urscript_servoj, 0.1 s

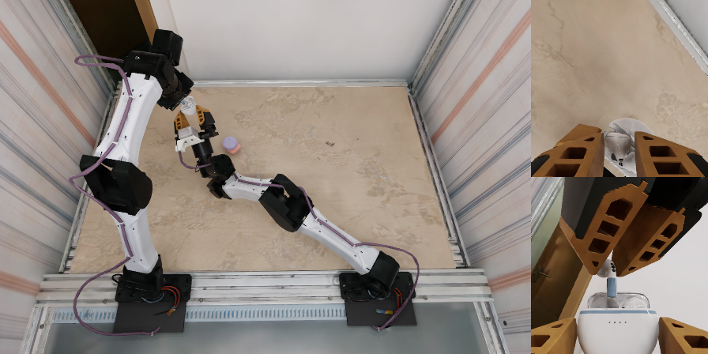R joints 56 171 135 78 28 -49, 450 213 210, 76 29 58, 7 -93 36, 49. L joints -11 113 124 -73 -9 -59, 462 240 254, 48 8 -87, 67 -68 31, 15. Camera -174 0 939, 49 0 -87, -1 -100 0
servoj([0.9704, 2.9879, 2.3498, 1.3537, 0.4891, -0.8623]) # right
rq_move(120) # right
servoj([-0.1994, 1.9807, 2.1671, -1.2786, -0.1654, -1.0244]) # left
rq_move(214) # left

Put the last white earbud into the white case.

servoj([0.9697, 2.9847, 2.3492, 1.3551, 0.4934, -0.8592]) # right
rq_move(233) # right
servoj([-0.2068, 1.9930, 2.1436, -1.2819, -0.1662, -1.0418]) # left
rq_move(227) # left
